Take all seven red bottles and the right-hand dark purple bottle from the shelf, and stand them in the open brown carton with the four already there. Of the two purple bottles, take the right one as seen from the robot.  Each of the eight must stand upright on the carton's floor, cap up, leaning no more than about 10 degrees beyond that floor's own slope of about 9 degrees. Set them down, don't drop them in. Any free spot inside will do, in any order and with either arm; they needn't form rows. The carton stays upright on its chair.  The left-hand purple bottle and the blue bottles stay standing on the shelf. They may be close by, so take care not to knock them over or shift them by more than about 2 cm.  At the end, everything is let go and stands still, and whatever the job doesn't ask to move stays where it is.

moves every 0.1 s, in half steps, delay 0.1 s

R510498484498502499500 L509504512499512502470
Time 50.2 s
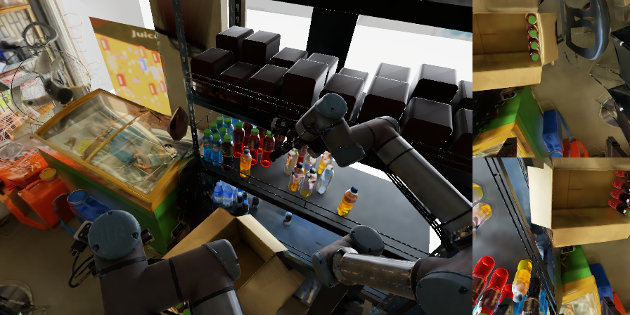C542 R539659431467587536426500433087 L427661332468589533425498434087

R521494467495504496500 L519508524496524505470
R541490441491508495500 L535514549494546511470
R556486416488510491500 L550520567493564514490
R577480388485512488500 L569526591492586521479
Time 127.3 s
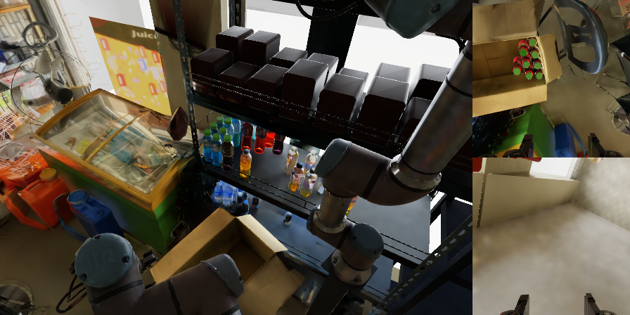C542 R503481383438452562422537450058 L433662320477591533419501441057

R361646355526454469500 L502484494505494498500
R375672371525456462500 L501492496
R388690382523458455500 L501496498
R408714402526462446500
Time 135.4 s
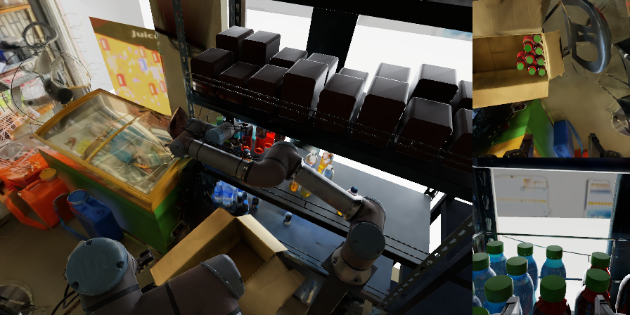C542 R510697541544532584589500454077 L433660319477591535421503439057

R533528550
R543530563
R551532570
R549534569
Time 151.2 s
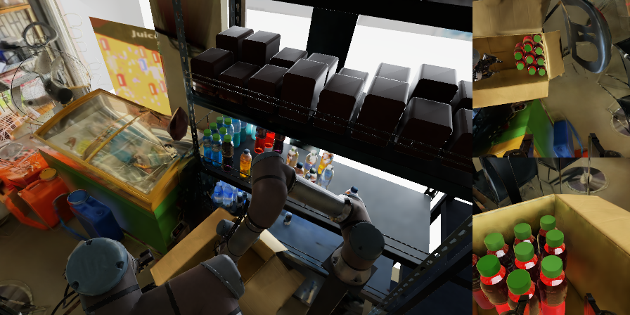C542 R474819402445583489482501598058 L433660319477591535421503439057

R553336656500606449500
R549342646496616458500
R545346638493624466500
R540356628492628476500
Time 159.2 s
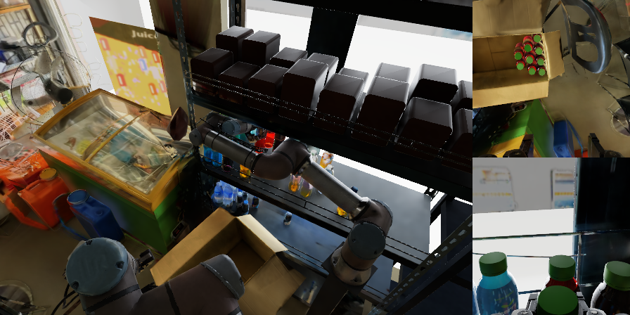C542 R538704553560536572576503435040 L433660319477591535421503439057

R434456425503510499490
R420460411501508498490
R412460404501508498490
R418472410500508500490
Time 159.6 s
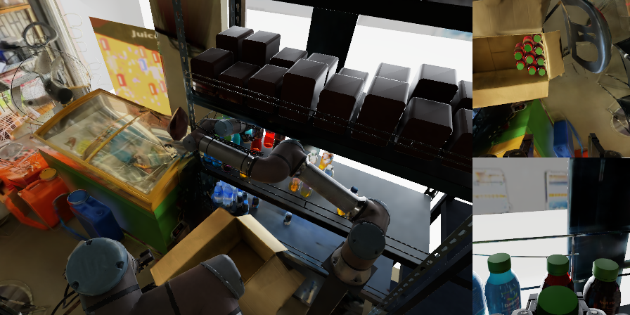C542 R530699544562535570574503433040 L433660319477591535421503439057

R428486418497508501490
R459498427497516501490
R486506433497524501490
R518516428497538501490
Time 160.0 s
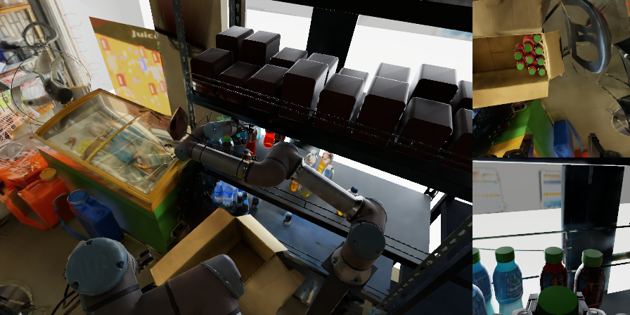C542 R523698535565536566570503429040 L433660319477591535421503439057

R542520422497550501490
R555520409500560500490
R562520401500566500490
R556518393500568496490
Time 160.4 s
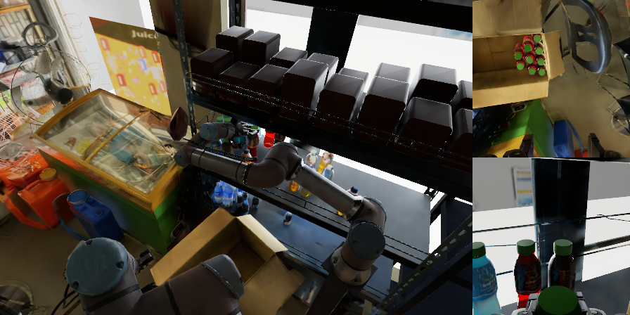C542 R528701525577538551554503416040 L433660319477591535421503439057

R550516386500566494490
R536512379499560491490
R523510374498554489490
R508506373499538487490
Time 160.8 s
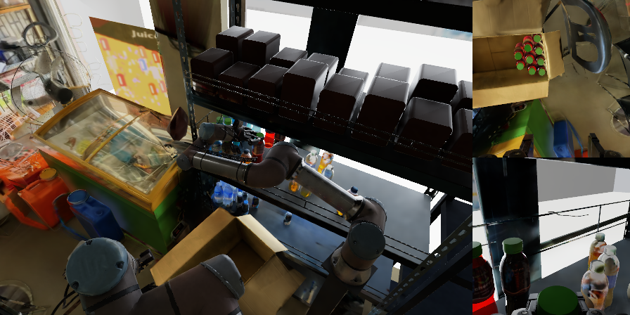C542 R534704511589536528530502405040 L433660319477591535421503439057

R496500373500524487490
R489498390500504489490
R486498403500486494490
R486498427501470498490
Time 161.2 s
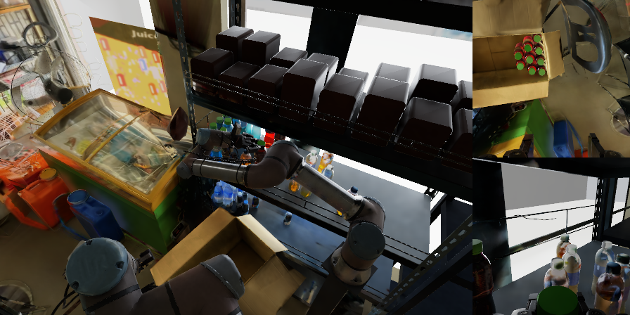C542 R533705497592532521522500402040 L433660319477591535421503439057

R488498445502460501490
R492498463503452503490
R494498475503448503490
R495496483503444503490
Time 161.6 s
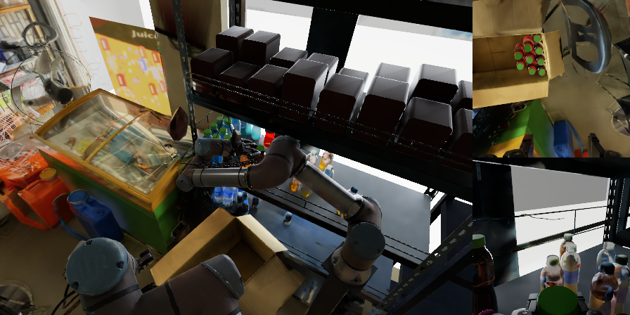C542 R532705491587533536537501407040 L433660319477591535421503439057

R497494490503442503490
R498492495504442501490
R498490499502442501490
R499480502503444499490
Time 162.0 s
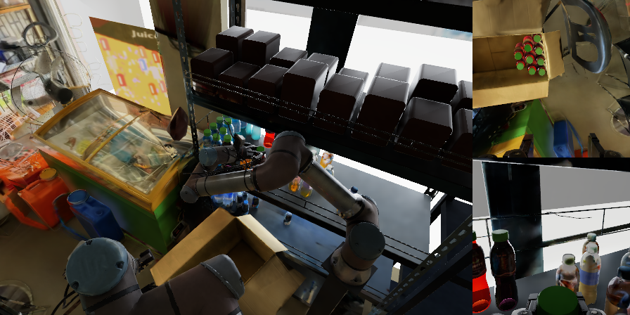C542 R532704490576533556558503419040 L433660319477591535421503439057

R499472504501446498490
R496448500503452497490
R493426495503458497490
R489398490504470495490
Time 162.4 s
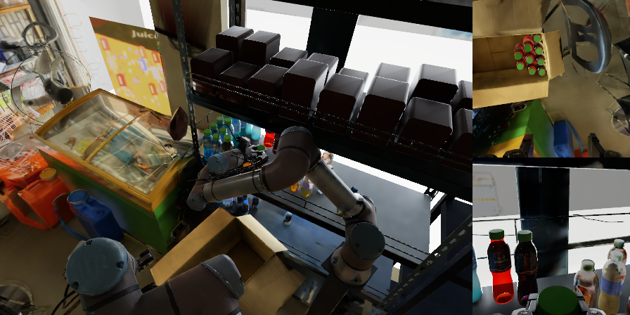C542 R532701490563533571574503433040 L433660319477591535421503439057

R487376484504482495490
R476372472499490497490
R467372462496496499490
R448396445491492501490
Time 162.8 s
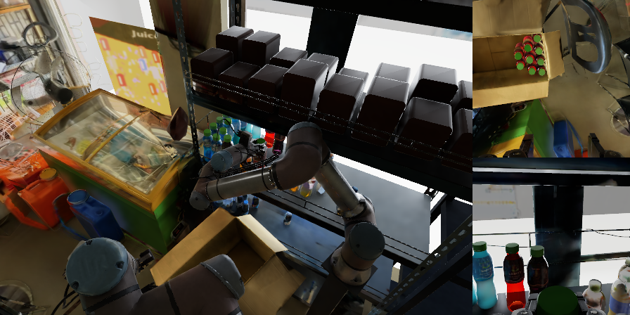C542 R530687488558531575579502439040 L433660319477591535421503439057

R432414430488488504490
R420448422491476501490
R415472418494466500490
R412514421496454499490
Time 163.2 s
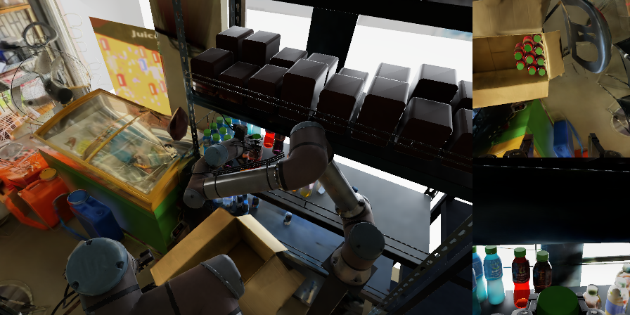C542 R522678480553535577582500443040 L433660319477591535421503439057

R411548425500444500490
R414584428501436498490
R417606429501432498490
R420624432501430498490
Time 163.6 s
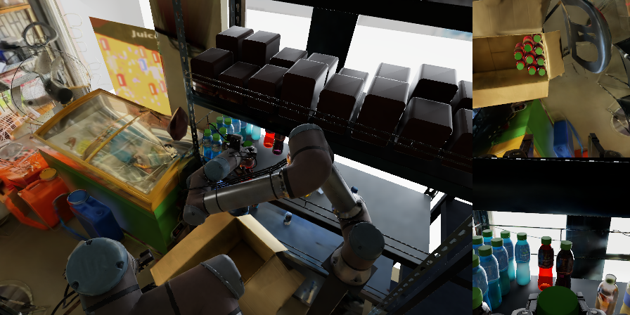C542 R512685471533536587593500464040 L433660319477591535421503439057

R424636434501430498490
R430640436500434500490
R431642438502436501490
R435642440502440501490
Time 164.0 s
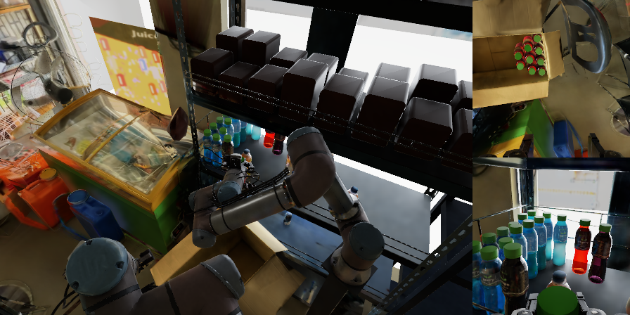C542 R503702463508536593600500492040 L433660319477591535421503439057

R439642441502444501490
R439640441502446501490
R440640442502448501490
R439640439502448501490
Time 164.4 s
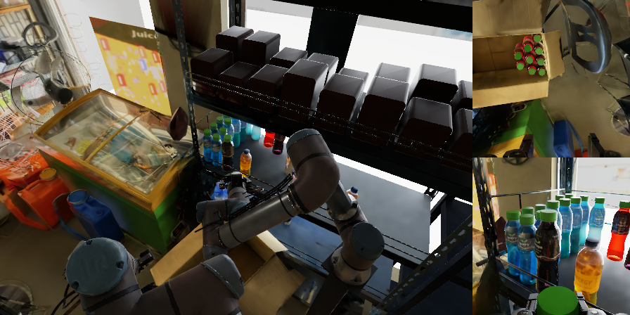C542 R495719456486536592599501515040 L433660319477591535421503439057

R440642437502448501490
R439644433503446499490
R438646430503444499490
R438652426503440499490
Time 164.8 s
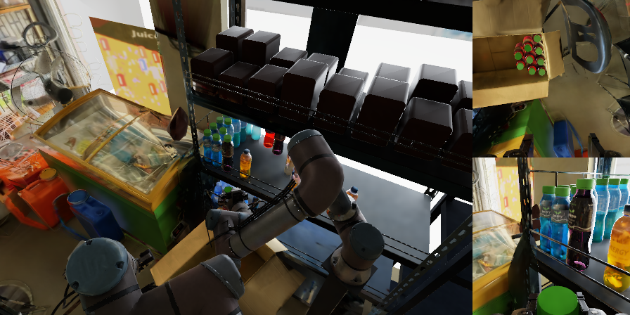C542 R488737449466536587593501536040 L433660319477591535421503439057

R437656423503438499490
R438654424503438499490
R440652425503438499490
R448634434503444499490
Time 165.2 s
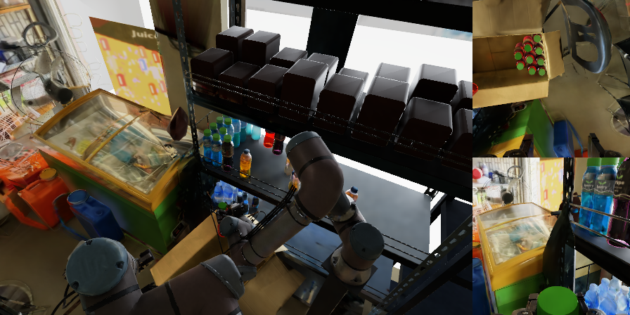C542 R481756440445536576581500559040 L433660319477591535421503439057

R456616441502450501490
R470582459502466501490
R482552474502478501490
R492530486500488500490
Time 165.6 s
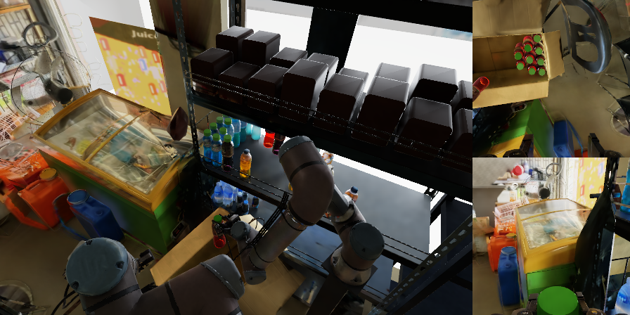C542 R475768433432535564569500573040 L433660319477591535421503439057

R498516493
R501508496
R503506499
hold
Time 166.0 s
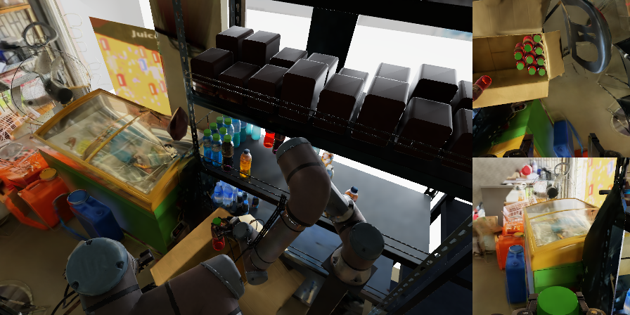C542 R475770432430535562567501575040 L433660319477591535421503439057

hold
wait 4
R491518490500492500490
R483538483500484500490
R468576465500466500490
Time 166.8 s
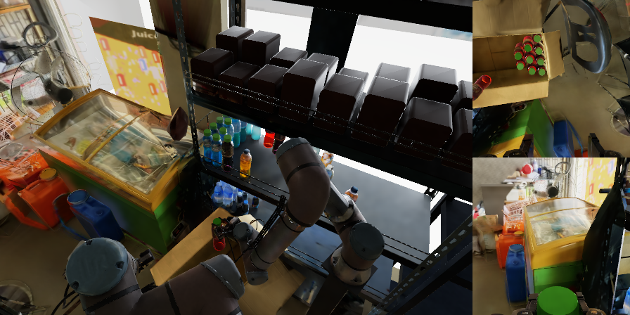C542 R475772432429536561566500576040 L433660319477591535421503439057

R456606452500454500490
R446634438502440501490
R441654429501432503490
R438666426502426501490
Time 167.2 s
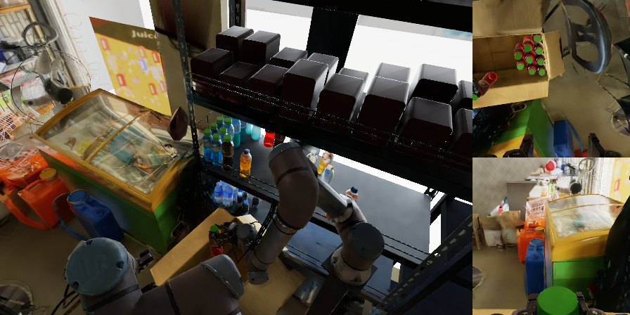C542 R469785426419536546549500587040 L433660319477591535421503439057

R438672424503424499490
R434676425503424492490
R438680426505422487490
R440684431507424481490
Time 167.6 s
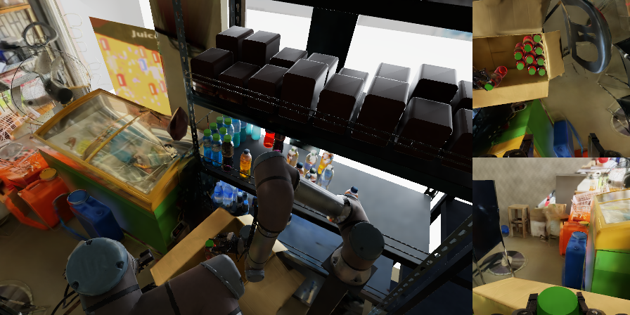C542 R462807417410538519520498598040 L433660319477591535421503439057

R442686438508428479490
R446674450506438479490
R448662462505446481490
R458636474504458484490
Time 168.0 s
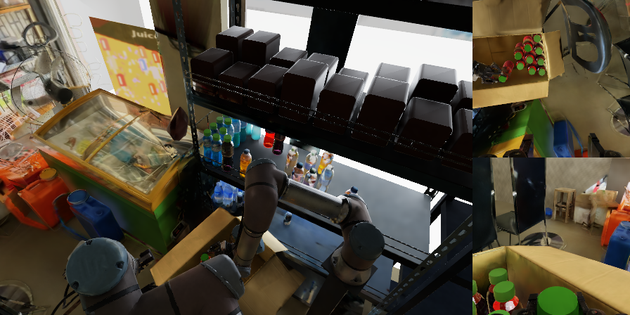C542 R456829410412547495491495600040 L433660319477591535421503439057

R468616482503468486490
R475588482501476492490
R479568482500482494490
R484544486501488498518
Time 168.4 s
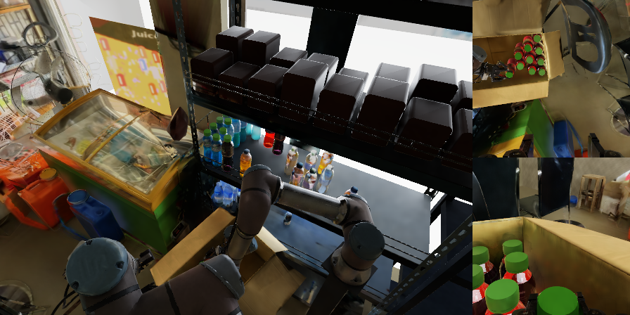C542 R453842408416552484478495598040 L433660319477591535421503439057

R487526489500492500518
R489512494500496500518
R491504497499498502518
R492500497499498502517
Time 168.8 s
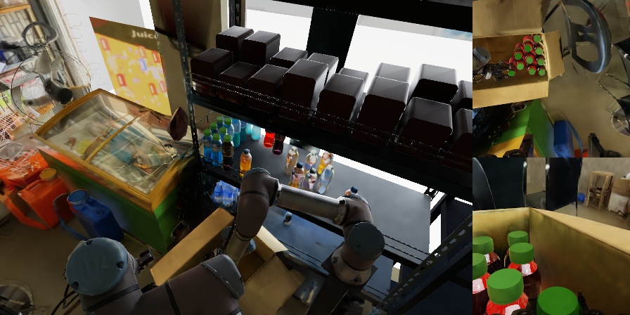C542 R452845407417552481476495597057 L433660319477591535421503439057

R494500498
R496500499
R496498500
hold
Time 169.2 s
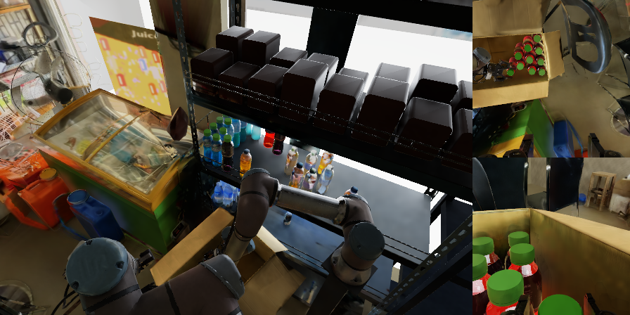C542 R451846406417552481475496597058 L433660319477591535421503439057

hold
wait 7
R517490506498510493500
R534480512493520489500
R561458527492536480500
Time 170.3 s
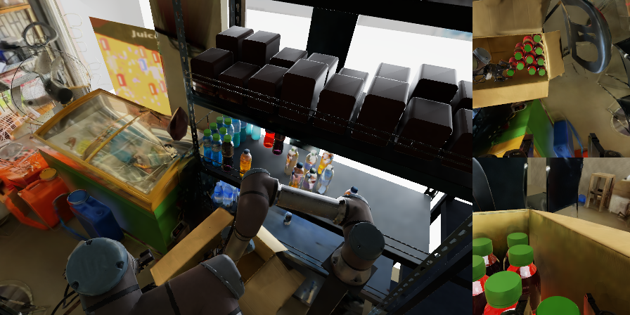C542 R452845407417552482477496597058 L433660319477591535421503439057

R584440539493548474500
R598408564495564468500
R606384584496576464500
R598362604495588466500
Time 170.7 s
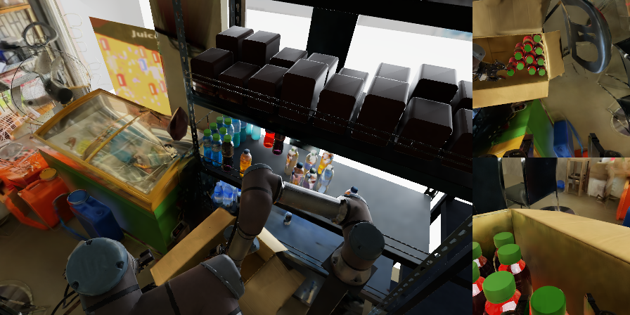C542 R461837413421561498498501600058 L433660319477591535421503439057

R591346619497598469500
R574334629496604477500
R561326635495608483500
R548320637497608490500
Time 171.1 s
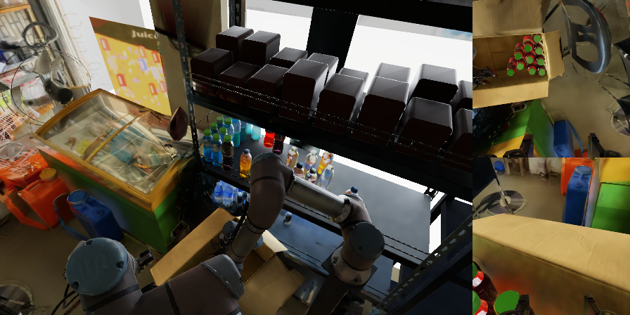C542 R470819427434571527538500592058 L433660319477591535421503439057

R539318638500608496500
R524312637503606503500
R520310637508604507500
R519308635514600509500
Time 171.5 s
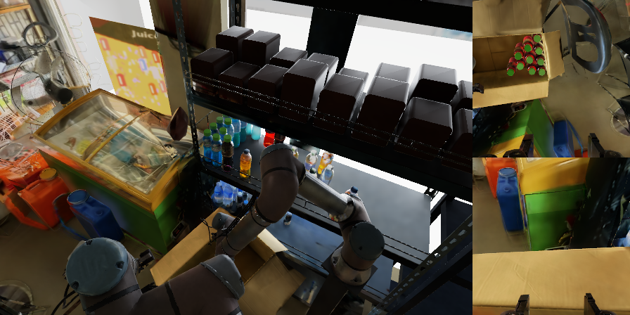C542 R475798444454572552575499567058 L433660319477591535421503439057

R517306634517596511500
R516304631524590511500
R514302629528586510500
R515300627533578510500
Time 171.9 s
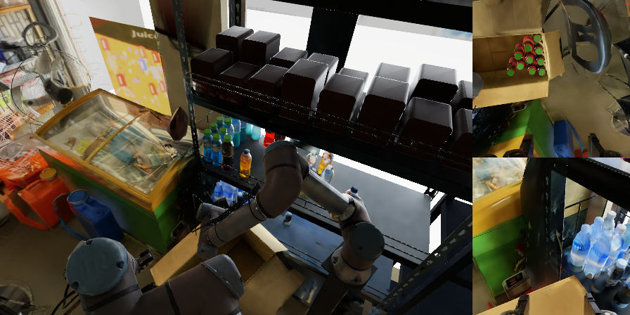C542 R477775460476566571595499532058 L433660319477591535421503439057

R516304625538574507500
R516302623539568504500
R517302621540564502500
R517300617540560500500
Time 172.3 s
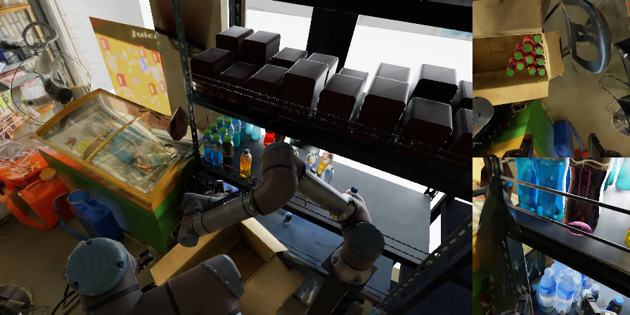C542 R479752475499554584600499501058 L433660319477591535421503439057

R515300616541556498500
R513300616543552494500
R513300616541548492500
R519306618540544489500
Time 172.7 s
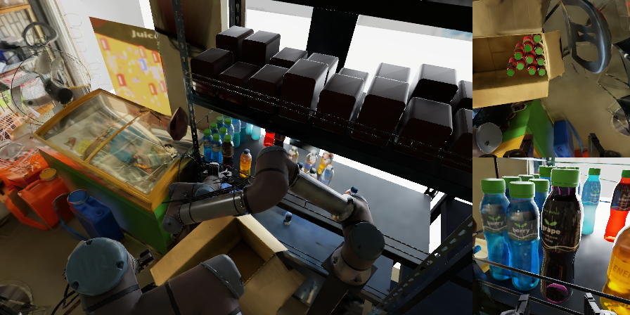C542 R482728489521539590597499478058 L433660319477591535421503439057

R522314619538540489500
R531336618534536489500
R537358614529534490500
R549386610522530491500
